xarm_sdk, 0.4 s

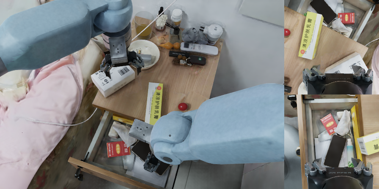R 313 -73 23, 15 8 -99, 91 -39 11, 83. L 545 21 94, 2 -5 -100, -12 99 -5, 88. Camera 120 -25 791, 46 -2 -89, 0 -100 2
right.set_servo_cartesian([312.8, -72.8, 23.4, 173.8, -7.4, 67.7])
right.set_gripper_position(677)
left.set_servo_cartesian([544.8, 21.1, 94.1, -177.2, 0.8, -173.0])
left.set_gripper_position(719)

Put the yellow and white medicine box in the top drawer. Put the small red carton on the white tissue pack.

right.set_servo_cartesian([320.9, -74.1, 37.1, 170.6, -3.6, 84.9])
right.set_gripper_position(683)
left.set_servo_cartesian([496.6, 55.7, 82.7, -175.7, -5.9, -157.5])
left.set_gripper_position(732)
